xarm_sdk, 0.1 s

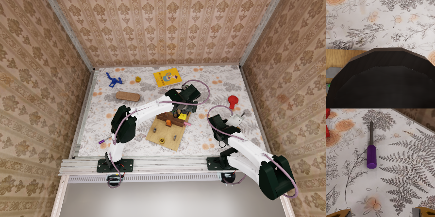R 196 -368 87, 50 -67 -54, -75 -65 10, 43. L 305 -99 158, 47 -26 -84, -34 -94 10, 80. Camera -169 16 958, 49 2 -87, -1 -100 -3
right.set_servo_cartesian([195.6, -368.2, 86.9, 169.4, -56.3, -40.3])
right.set_gripper_position(390)
left.set_servo_cartesian([304.7, -99.0, 158.1, 173.4, -31.8, -16.5])
left.set_gripper_position(729)

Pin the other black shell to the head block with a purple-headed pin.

right.set_servo_cartesian([217.6, -375.7, 78.3, 180.3, -56.7, -48.0])
right.set_gripper_position(387)
left.set_servo_cartesian([308.9, -89.1, 165.8, 176.6, -35.1, -17.7])
left.set_gripper_position(356)
